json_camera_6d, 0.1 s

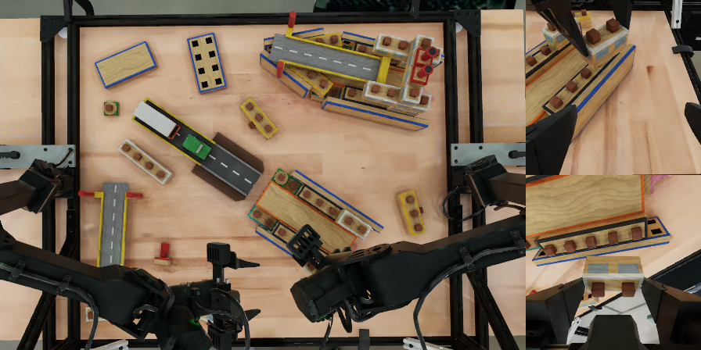R 105 186 715, -23 27 94, 70 71 -3, 63. L -18 212 694, 82 2 57, 2 100 -6, 79. Camera 851, 0 -2 -100
{"right": {"position": [0.105, 0.186, 0.715], "rotation": [0.676, -0.649, 0.349, 0.700, 0.713, -0.031], "gripper": 0.063}, "left": {"position": [-0.018, 0.212, 0.694], "rotation": [0.575, -0.059, -0.816, 0.019, 0.998, -0.058], "gripper": 0.079}}

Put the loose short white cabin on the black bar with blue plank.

{"right": {"position": [0.131, 0.180, 0.721], "rotation": [0.515, -0.765, 0.387, 0.831, 0.557, -0.006], "gripper": 0.022}, "left": {"position": [0.010, 0.199, 0.707], "rotation": [0.563, -0.066, -0.824, 0.033, 0.998, -0.057], "gripper": 0.080}}
